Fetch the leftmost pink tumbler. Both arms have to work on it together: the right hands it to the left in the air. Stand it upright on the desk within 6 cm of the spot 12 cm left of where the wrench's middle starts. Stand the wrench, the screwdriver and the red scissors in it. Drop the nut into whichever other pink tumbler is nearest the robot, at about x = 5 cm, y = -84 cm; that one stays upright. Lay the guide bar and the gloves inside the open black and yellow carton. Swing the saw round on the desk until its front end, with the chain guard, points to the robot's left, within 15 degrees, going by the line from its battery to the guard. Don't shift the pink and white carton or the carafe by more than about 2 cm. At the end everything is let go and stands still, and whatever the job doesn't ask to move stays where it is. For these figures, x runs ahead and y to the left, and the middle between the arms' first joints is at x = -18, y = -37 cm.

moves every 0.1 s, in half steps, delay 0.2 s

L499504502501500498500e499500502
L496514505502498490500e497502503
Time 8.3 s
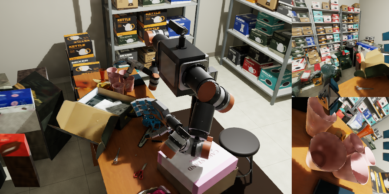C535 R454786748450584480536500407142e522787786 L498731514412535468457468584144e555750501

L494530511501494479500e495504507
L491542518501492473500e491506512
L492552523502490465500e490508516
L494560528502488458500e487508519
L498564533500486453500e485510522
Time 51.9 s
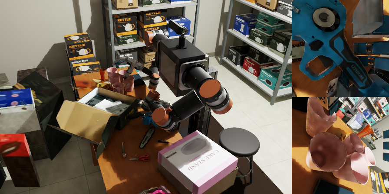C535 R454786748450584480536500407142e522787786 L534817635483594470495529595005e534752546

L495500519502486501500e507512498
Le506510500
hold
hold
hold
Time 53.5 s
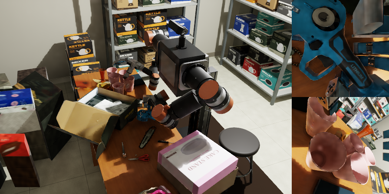C535 R454786748450584480536500407142e522787786 L519820661500594466447529579005e536756558

hold
hold
L500500500500500500536
L500500500500500500536
L500500500500500500517
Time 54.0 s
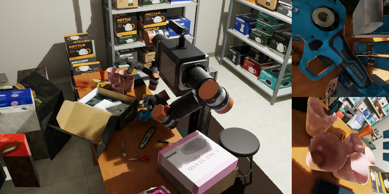C535 R454786748450584480536500407142e522787786 L519820662501594466446529579011e537756559

hold
hold
hold
L499500497500500500522
L499500496500500500522
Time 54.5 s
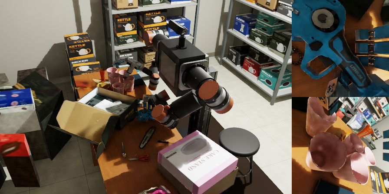C535 R454786748450584480536500407142e522787786 L519820662501594466446529579033e537756559

L499500496500500500523
L498500495500500500516
L498450495500500500507
L499398496e477464481
L476396472504512508500e471448464
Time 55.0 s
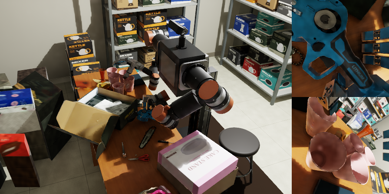C535 R454786748450584480536500407142e522787786 L519817661501594466446529579067e536755557

L458408453508520514500
L445418440510522514510
L440426431510526514510
L438428431511526517511
L438430431512528519508e497490478
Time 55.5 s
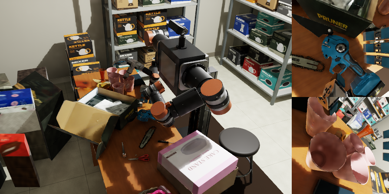C535 R454786748450584480536500407142e522787786 L510793650486595472458520589075e530743547

L445436435512528526512e501498481
L450440444516528533509
L470460455513524539512
L484476469511518540509
L496488477510518542511e522532468
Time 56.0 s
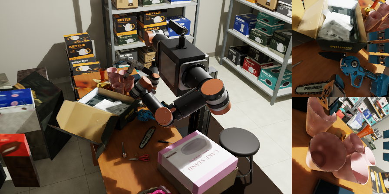C535 R454786748450584480536500407142e522787786 L496776632455589492483500599093e530740539

L502490484510518544508e526540469
L499486480508518543510
L494480475506520543508
L492474469504522542510
L486468467503522544508
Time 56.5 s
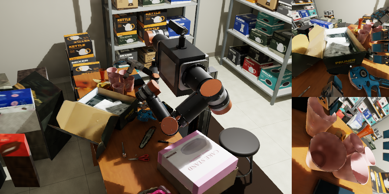C535 R454786748450584480536500407142e522787786 L494771626422561511505489599109e535745529

L484464462501522543500
L483462460498522542500
L481460459498522542500
L481458459499522542500
L489478477500512523500
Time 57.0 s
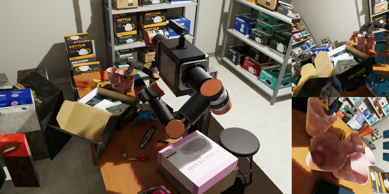C535 R454786748450584480536500407142e522787786 L490761616408524531531495595117e538743521

L498498495
hold
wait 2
R531508460512490491494
R562516423525478484494
R571518415526476482495e565502462
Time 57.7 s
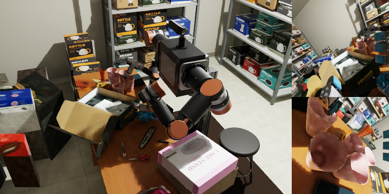C535 R455786747451585482538502407139e523787785 L488757612408510538539501592117e539741517

R575520417524476481495e576498460
R583522424522478480494
R586518427521480482495
R586522429522478480493
R582528432523478479494
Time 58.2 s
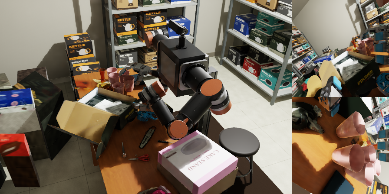C535 R476792725470595496558515420125e537787775 L488757612408510538539501592117e539741517

R556536440526476475495
R531544443529474474500
R515550452528478476500
R505556457525478477500
R502530477513488488500
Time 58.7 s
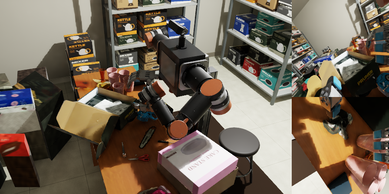C535 R491802708491598517579518441113e545785767 L488757612408510538539501592117e539741517

R499504497
R500500500
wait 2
R500530500503498497500
R500560500504496495500
R499552502
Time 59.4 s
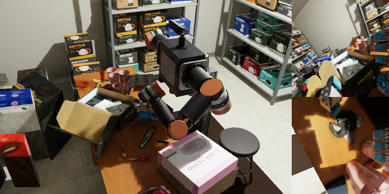C535 R492809704498597526584516448113e545785765 L488757612408510538539501592117e539741517

R499540502
R500534500
R500530500
R492518499503500499479e480506497
R484506498503500499479e476506496
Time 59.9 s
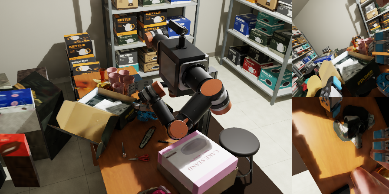C535 R492821703499596527585515450112e543786766 L488757612408510538539501592117e539741517

R484500496499500502475
R490500498500500500473
R496500499500500500469
R498500499500500500476
R500500500500500500491
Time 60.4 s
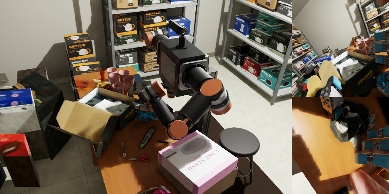C535 R489823703499596528585515450060e540787766 L488757612408510538539501592117e539741517

R500500500500500500514
hold
hold
hold
R500500500500500500480
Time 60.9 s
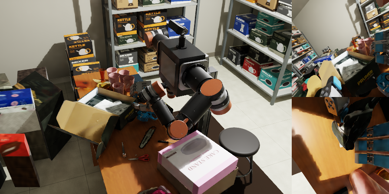C535 R489823703499596528585515450031e540787766 L488757612408510538539501592117e539741517

R500500500500500500480
hold
hold
hold
hold
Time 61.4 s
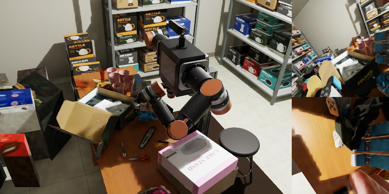C535 R489823703499596528585515450014e540787766 L488757612408510538539501592117e539741517

hold
R500500500500500500485
R500500500500500500485
hold
hold
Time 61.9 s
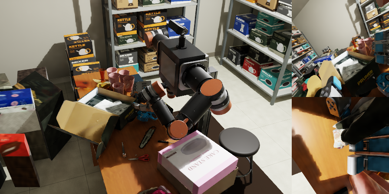C535 R489823703499596528585515450002e540787766 L488757612408510538539501592118e539741517

hold
R500484500
R500470500
R502452501
R504436501
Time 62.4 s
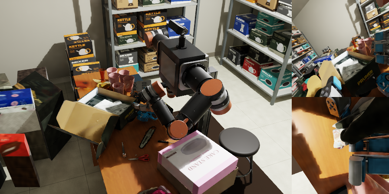C535 R489820703499596528585515450000e540787765 L488757612408510538539501592118e539741517

R504434499e492502486
R503434499e492502482
R501464496
R501494496
hold
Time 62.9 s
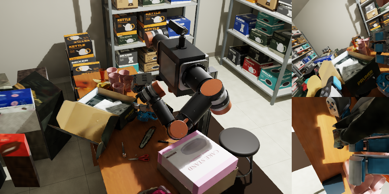C535 R490804704499596528585515450000e539787763 L488757612408510538539501592118e539741517

hold
R477474515497496509500
R453448530491492518500
R450434531489492524500
R456426527488490527500
R451426512486488527500
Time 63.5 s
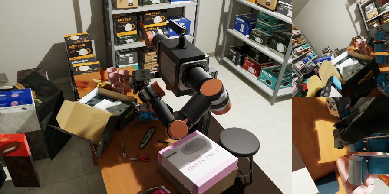C535 R483796707489597523585521452000e535788768 L488757612408510538539501592118e539741517

R442428500487488525500
R427448480491490514500
R416468461496490505500e455502488
R413476451497490501500e456500480
R413486451499492497500
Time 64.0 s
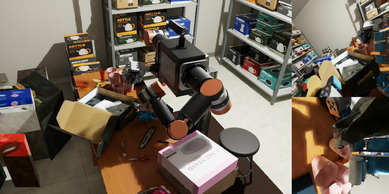C535 R467779706469594511585533459000e520789775 L488757612408510538539501592118e539741517

R413486447499488496500
R410486448500486494500
R410490450501482485500
R412496451503478480500e441486476
R418498457504474478500e438482484
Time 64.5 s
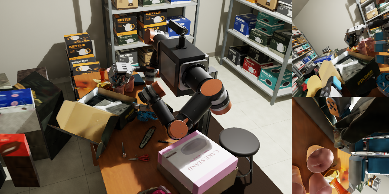C535 R443776691474596507592527471000e504787769 L488757612408510538539501592118e539741517

R424504464507472475500
R428512465505472474500
R431526466505472474500
R449544481504482484500
R475562493501490492500
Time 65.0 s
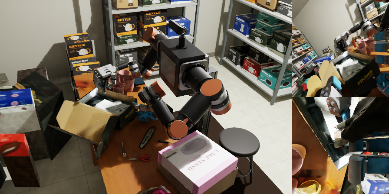C535 R422780679497600509600503499000e486781766 L488757612408510538539501592118e539741517

R490574498502494494500
R496574501501498496500
R499558502
R499544504
R499522502
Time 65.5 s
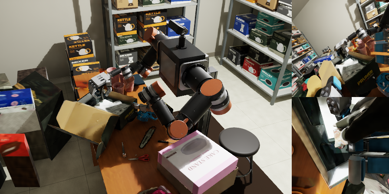C535 R417797677503599510600496507000e485780770 L488757612408510538539501592118e539741517

R502506501
hold
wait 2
R500506500
R500512500
R500508500501500498532
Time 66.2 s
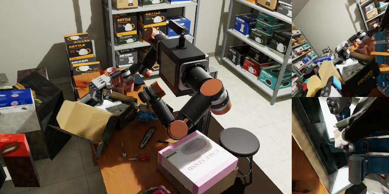C535 R417802677503599510600496507000e487782771 L488757612408510538539501592118e539741517

R500500500501500498532
R498490499500500500540
R500486500499500502534
R500478500499500502518
R500474500500500500505
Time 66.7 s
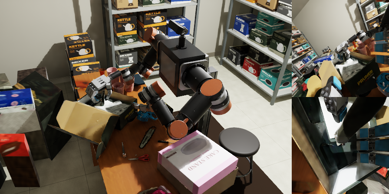C535 R417802677504599510600495507049e486781770 L488757612408510538539501592118e539741517

R498434499
R500398500
R499436496
R499484496
hold
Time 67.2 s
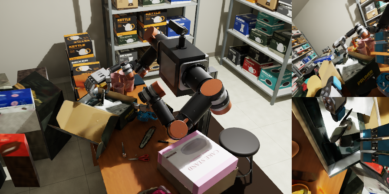C535 R417787677504599511600495507060e480777769 L488757612408510538539501592118e539741517

hold
hold
hold
R520504503504506495500
R539508504508514490500
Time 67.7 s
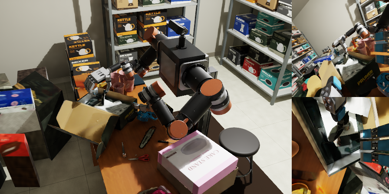C535 R417786677504599510600496507060e479777768 L488757612408510538539501592118e539741517

R544514503507514488500
R542518509507510488500
R539518514504506489500
R539516516502504490500
R540512519503504492500
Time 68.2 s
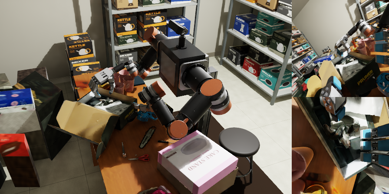C535 R426789680515598516599486495060e482778763 L488757612408510538539501592118e539741517

R542508520500502494500
R519470528488494504500
R494432540477490515500e523512559
R492460527486496510500e518510532
R500496506
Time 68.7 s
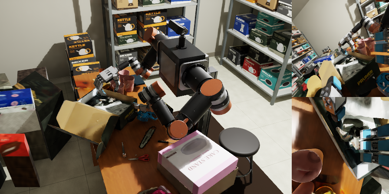C535 R434785686516598510599485498060e486781767 L488757612408510538539501592118e539741517

hold
hold
R486504539486492510524
R471508579470484519524
R484522603476484514529
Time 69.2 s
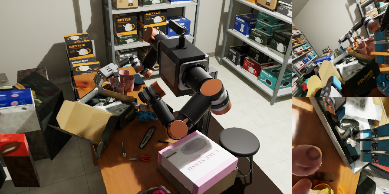C535 R433782689511599504599489501067e491782775 L488757612408510538539501592118e539741517

R502528605481484510521
R521524595487484506518
R535524585496488499512
R543518573499488497512
R549520571499488496508
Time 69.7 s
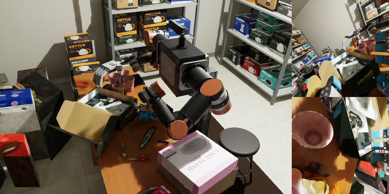C535 R434786713501599484598502519108e516778808 L488757612408510538539501592118e539741517

R550522572502488494510
R549518569501488496508
R528512540501494498505
R507506511e511500500
hold
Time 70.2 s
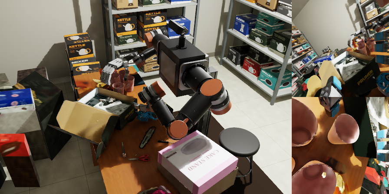C535 R446790731506598484595499531123e530766824 L488757612408510538539501592118e539741517

hold
hold
hold
hold
hold
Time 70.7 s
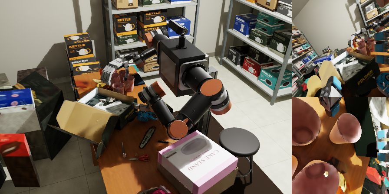C535 R447790731506599484595499531124e531766823 L488757612408510538539501592118e539741517

hold
R503522499
R504542499
R503542497
R502538494
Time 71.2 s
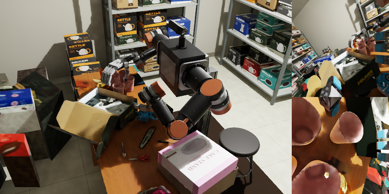C535 R447794731506599484595499531124e532767822 L488757612408510538539501592118e539741517

R503536492
R505534493
R498526493500500500480
R495524490502500501480
R493516489502500501484
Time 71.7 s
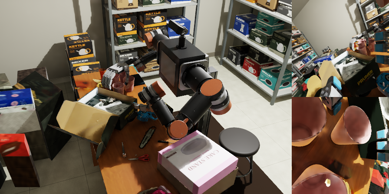C535 R447800729507598483595499531117e534771818 L488757612408510538539501592118e539741517

R493508489500500500488
R500500500500500500500
R500500500500500500500
R496520501
R499504497
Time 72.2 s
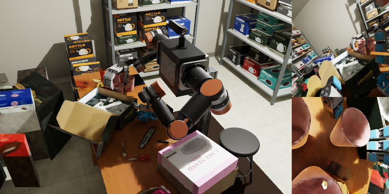C535 R447801727506598483595499531089e533772817 L488757612408510538539501592118e539741517

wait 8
R498502499
R498502499
R497502497
R497502497
R497502497501500498492
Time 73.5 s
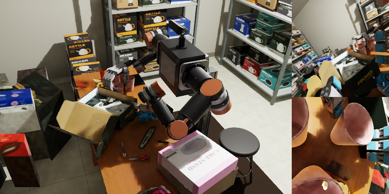C535 R446802727506599484595499531089e532773816 L488757612408510538539501592118e539741517

R497504497501500498492
R496504499
R496502499
R498500499500500500491
R500500500500500500491
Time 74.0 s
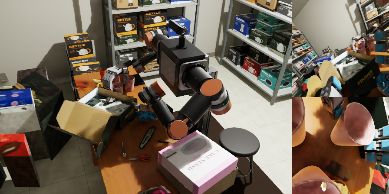C535 R445803726507599484595498531082e531773816 L488757612408510538539501592118e539741517

hold
hold
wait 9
R499486497
R499472497
R498450495
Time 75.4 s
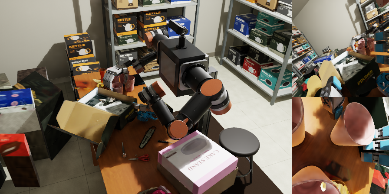C535 R445802726507598484595498531076e530773816 L488757612408510538539501592118e539741517

R496434494
R504418482491494497500
R515406471482488491500
R524410464474480489500
R528416459467476486500
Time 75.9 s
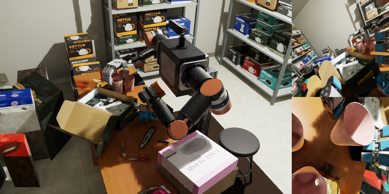C535 R446785723511597479594497534076e523768822 L488757612408510538539501592118e539741517

R526426446468480484500
R527434431471482485500e463534461
R524450417478488490500e464546442
R515466407485496495500
R516478399491500495500
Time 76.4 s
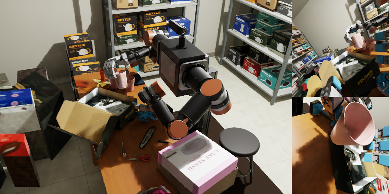C535 R454764707531585456586496551075e511770818 L488757612408510538539501592118e539741517

R512486396495502496500
R511492395498504499500
R509498395502506501500
R513496394504506501500
R517496395505506504500
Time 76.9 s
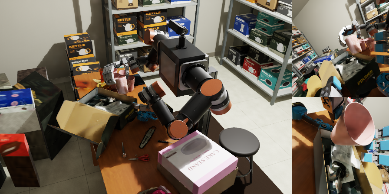C535 R456761679532581451587495549076e502781797 L488757612408510538539501592118e539741517

R521492395509504505500
R525486396512504507500e427482414
R532480401519502513500e408462409
R537478405525500518500
R546468410527498518500
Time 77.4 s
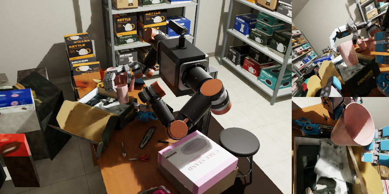C535 R461759651525587459590495543076e490782770 L488757612408510538539501592118e539741517

R547464417527498518500
R541468430522498515500
R533472444519498513500
R519484471510498508500
R507492492
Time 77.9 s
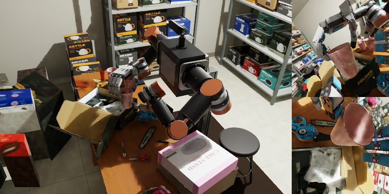C535 R471753630511598483591498542076e475767741 L488757612408510538539501592118e539741517

hold
hold
L471502511
L439504522
L444504524
L456504522
